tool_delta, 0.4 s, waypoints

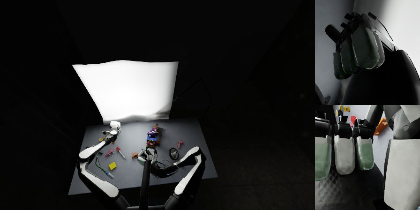R -84 1098 373, 1 82 57, 99 5 -9, 9, tips 44 87 62, 47 56 69, 19 76 -1, 32 72 -13, 47 73 -29. L -396 1142 573, -2 100 -1, -17 0 98, 35, tips 14 -101 67, 19 -43 73, 9 -76 -4, 27 -74 -14, 44 -77 -30. Camera 1200, 1 78 63, 100 -1 0

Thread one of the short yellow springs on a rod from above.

R512501494500500500491t500500500 L500500500500500500506t500501500i500499500
